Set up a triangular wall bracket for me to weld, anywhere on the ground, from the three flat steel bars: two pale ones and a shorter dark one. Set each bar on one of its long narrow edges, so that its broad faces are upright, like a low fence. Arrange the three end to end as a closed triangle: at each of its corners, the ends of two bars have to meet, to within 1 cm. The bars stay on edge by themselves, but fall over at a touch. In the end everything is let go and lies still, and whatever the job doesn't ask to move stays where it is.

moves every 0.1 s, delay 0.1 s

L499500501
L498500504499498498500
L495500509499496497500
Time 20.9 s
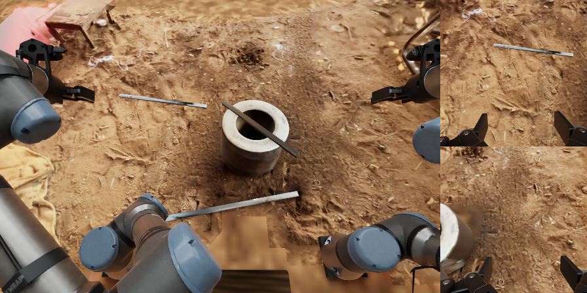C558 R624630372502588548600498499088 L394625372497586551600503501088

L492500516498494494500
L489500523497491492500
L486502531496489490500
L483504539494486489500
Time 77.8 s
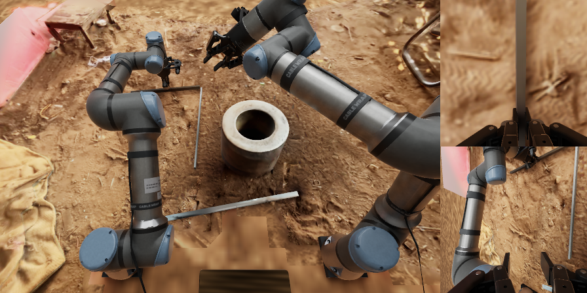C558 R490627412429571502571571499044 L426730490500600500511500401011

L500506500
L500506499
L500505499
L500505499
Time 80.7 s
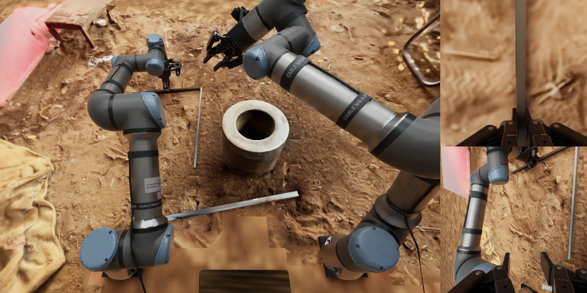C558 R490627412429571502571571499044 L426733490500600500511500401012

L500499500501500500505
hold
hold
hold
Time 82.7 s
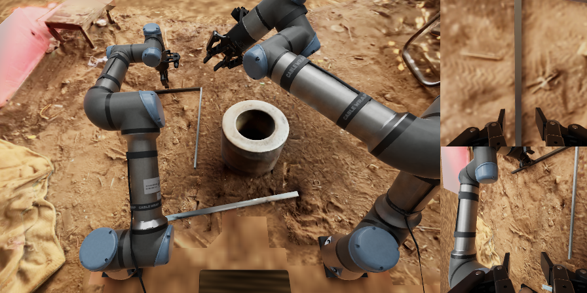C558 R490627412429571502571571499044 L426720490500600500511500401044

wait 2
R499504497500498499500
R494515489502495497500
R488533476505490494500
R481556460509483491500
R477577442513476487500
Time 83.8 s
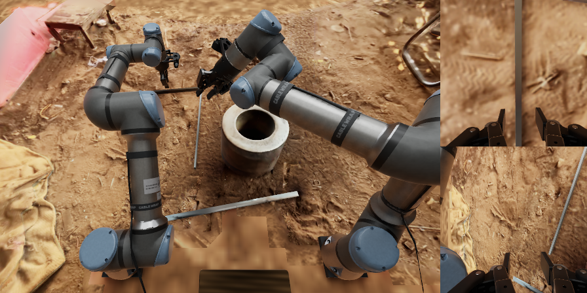C558 R482650395440580494576559527044 L426720490500600500511500401044

R497582429515469487500
R505594416517462485500
R516602407519457484500
R516582424515464487500
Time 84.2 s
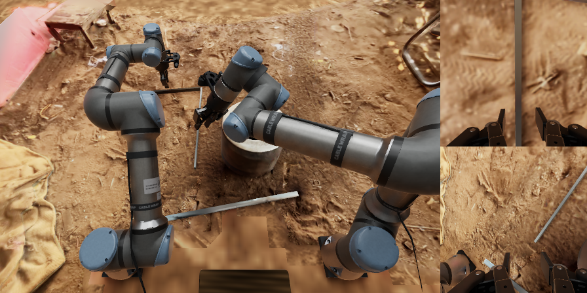C558 R480672377453588490571544555044 L426720490500600500511500401044

R527590416517458485500
R538594413517453484500
R533574431514462487500
R544578428514458486500
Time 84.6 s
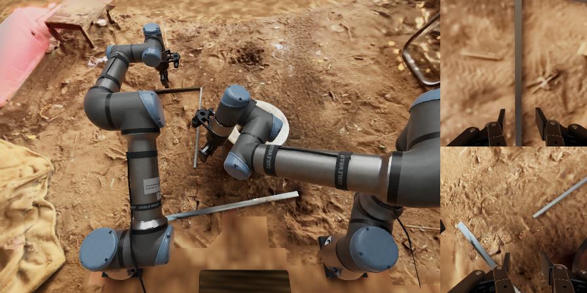C558 R485695356469594489552526581044 L426720490500600500511500401044

R553577430514455485500
R562578431515452484500
R567574436514451484500
R565564446513455486500
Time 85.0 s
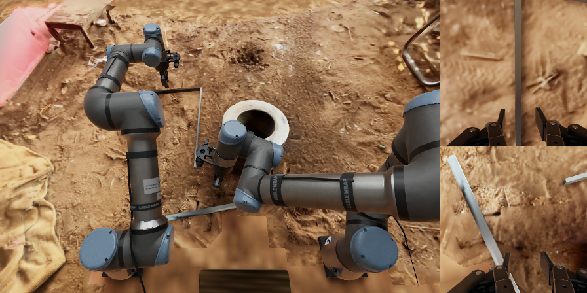C558 R496714338485599492521511597044 L426720490500600500511500401044

R557551459510462488500
R544536472508472491500
R529522483505482494500
R517512490503489497500
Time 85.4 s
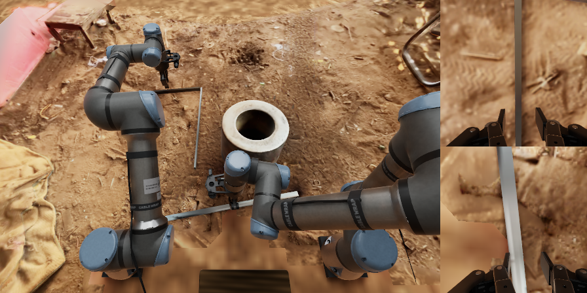C558 R510727327498600498489502599044 L426720490500600500511500401044

R508506495501494499500
R504503498
R501501499
hold
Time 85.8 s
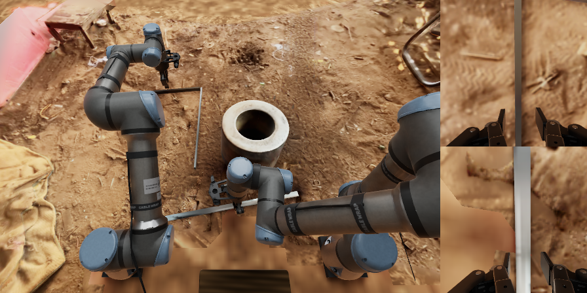C558 R513729325500600499483501598044 L426720490500600500511500401044

hold
hold
hold
R499500499500501500493
R499501499500501499493
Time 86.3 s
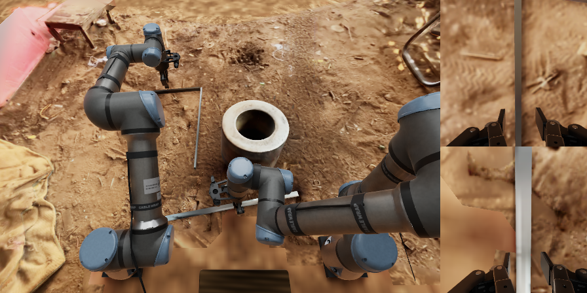C558 R513729325500600499482501598044 L426720490500600500511500401044

R498502499500501499493
R497502499
R498502500
R498503500
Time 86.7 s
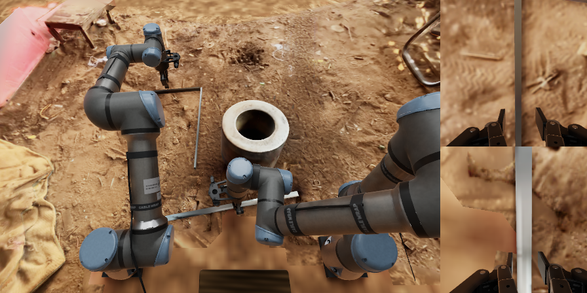C558 R512729325500600499483501598037 L426720490500600500511500401044

R499503500
R499504500
R499504500
R500505500
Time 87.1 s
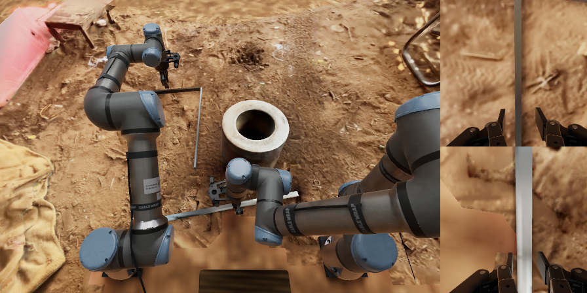C558 R512730324501600499483501598037 L426720490500600500511500401044

R500505500
R501505501
R501505501
R501505501
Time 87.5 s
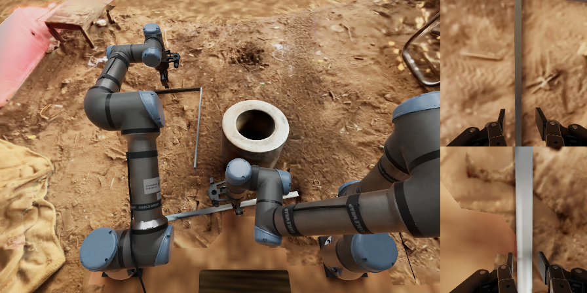C558 R512731324500600499483501598037 L426720490500600500511500401044

R501505501
R501506501
R501506501
R501506501
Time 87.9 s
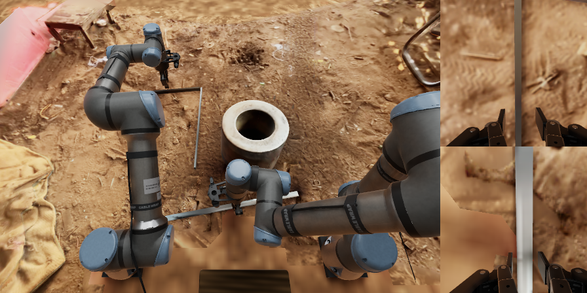C558 R512732324500600499483501598037 L426720490500600500511500401044

R501505501
R501505500
R501505500
R501505500
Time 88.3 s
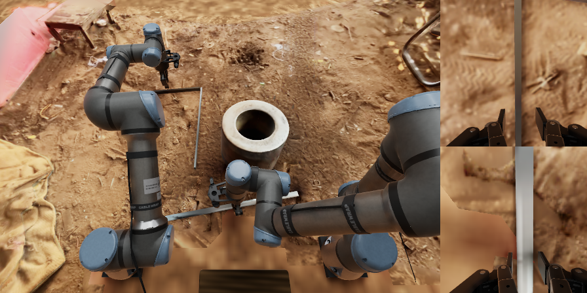C558 R512733324500600499483501598037 L426720490500600500511500401044

R501504501
R500504501
R500504501
R501504501
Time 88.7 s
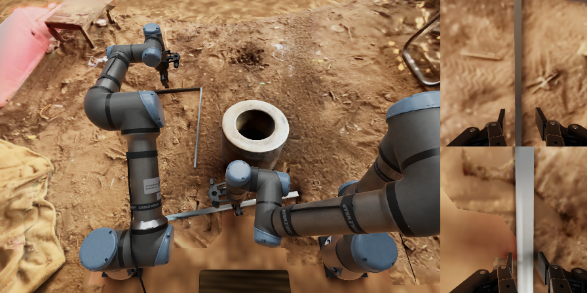C558 R512734324501600499483501598037 L426720490500600500511500401044

R501503501
R501503500
R501503500
R501503500
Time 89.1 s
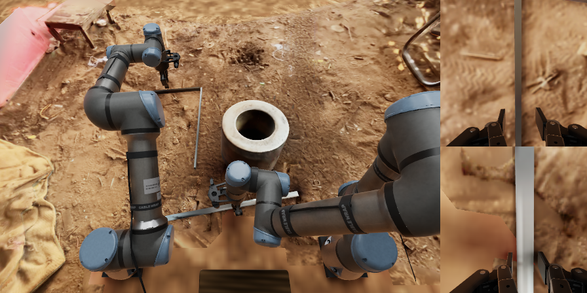C558 R512734324501600499483501598037 L426720490500600500511500401044

R501503501
R500503501
R500503501
R500502501
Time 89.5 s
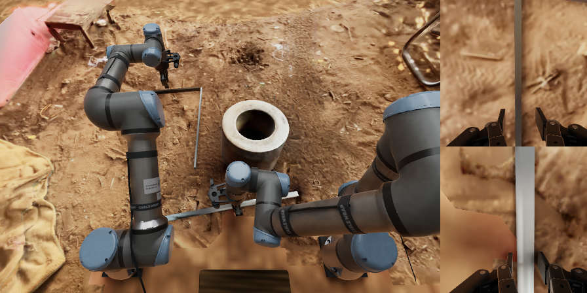C558 R512735324501600499483501598037 L426720490500600500511500401044

R500502500
R500502500
R501502500
R501503500
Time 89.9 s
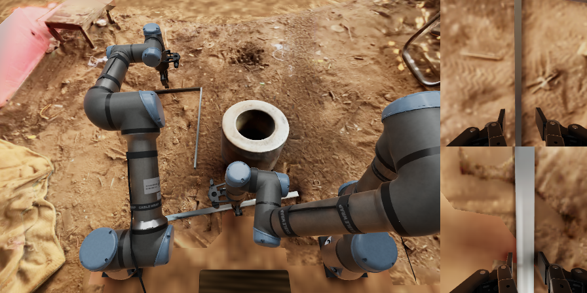C558 R512735324500600499483501598037 L426720490500600500511500401044

R500500500
hold
R500499500
hold
hold
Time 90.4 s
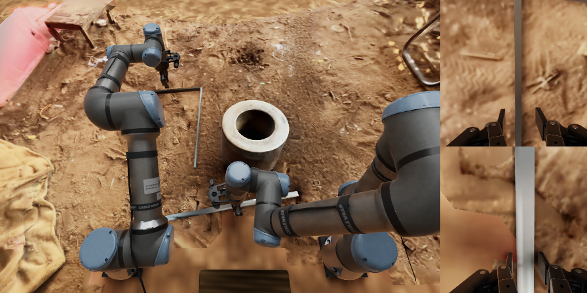C558 R512735324501600499483501598037 L426720490500600500511500401044

hold
hold
hold
R500501500
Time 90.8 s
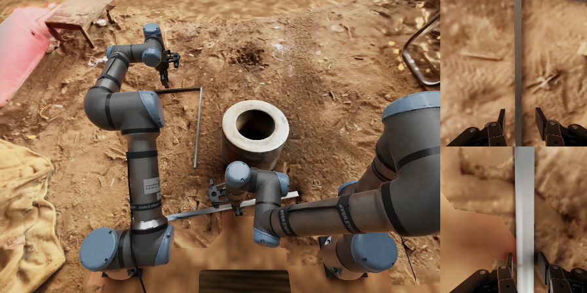C558 R512735325501600499483501598037 L426720490500600500511500401044

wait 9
R500499500
hold
hold
hold
hold
hold
hold
hold
R500498500
R500497500
R500497500
R499497500
R499497500
R499498500
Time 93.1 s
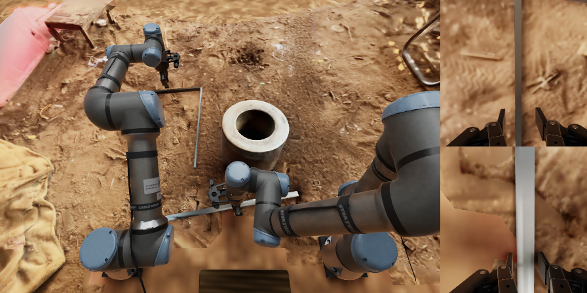C558 R512735324501600499483501598037 L426720490500600500511500401044

R499498500
hold
hold
hold
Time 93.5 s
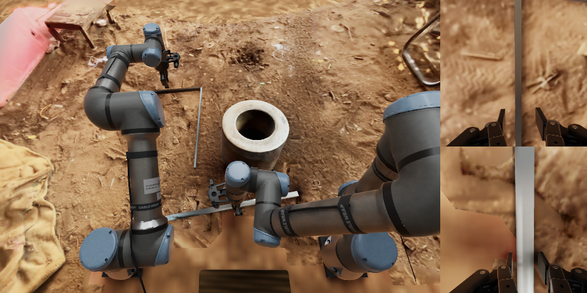C558 R512735324501600499483501598037 L426720490500600500511500401044

hold
R500500500500500501463
R500501500500500500463
R500501500500500500463
